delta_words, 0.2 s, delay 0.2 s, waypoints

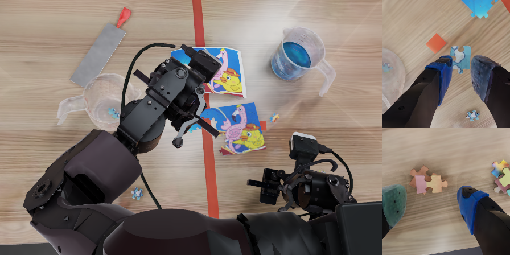R 315 839 171, 3 98 21, 99 0 -14, 39. L 102 760 286, 13 98 17, 80 0 -60, 15. Camera 853, 16 93 32, 99 -17 0

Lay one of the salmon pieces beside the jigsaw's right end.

R tipaway 0 close 5 L left 58 up 29 away 12 ccw 1 close 2
